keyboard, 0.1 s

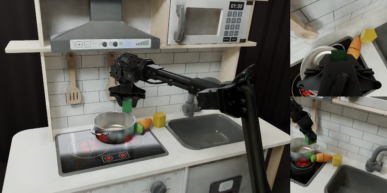R -37 279 655, 5 86 51, 100 0 -10, 26. Camera 384, 2 37 93, 100 -4 0

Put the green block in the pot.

> a4 f2 w1 x14
